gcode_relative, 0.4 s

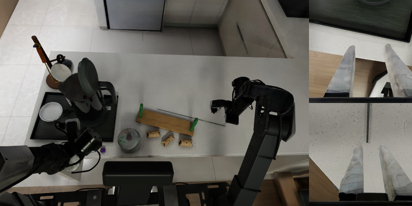R 362 -414 62, 0 -1 -100, 97 -26 0, 21. L 232 204 130, 57 10 -82, 18 -98 1, 37. Camera -5 -3 871, 48 -9 -87, -2 -100 9

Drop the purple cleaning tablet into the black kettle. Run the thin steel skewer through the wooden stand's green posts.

T1 G91 G1 X0.0 Y0.0 Z0.0 A0.0 B0.0 C0.0 S20.9
T2 G91 G1 X-14.0 Y-31.1 Z-30.2 A-0.9 B3.2 C0.8 S37.9
